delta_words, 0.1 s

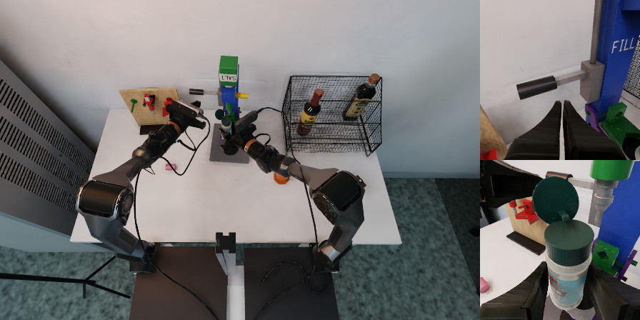R -33 765 519, -60 33 73, 77 -1 64, 38. L -136 711 579, 44 22 87, 88 9 -47, 0. Camera 965, 2 89 46, 100 -2 0

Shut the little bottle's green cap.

R left 3 down 6 near 25 tipnear 1 tipright 1 close 17 L right 3 down 36 near 33 tipnear 3 cw 5 tipleft 3
